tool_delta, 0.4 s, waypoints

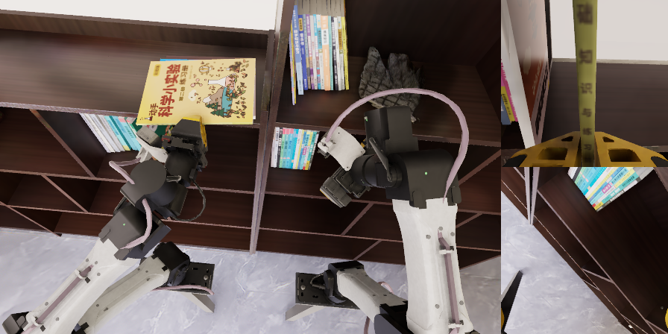R 217 549 320, -8 86 51, 68 -33 66, 94. L -101 466 381, 23 -11 97, -9 -99 -9, 5. Camera 950, 1 86 51, 100 -2 0

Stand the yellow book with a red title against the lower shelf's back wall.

R507446506499509419500 L504528486461495483495
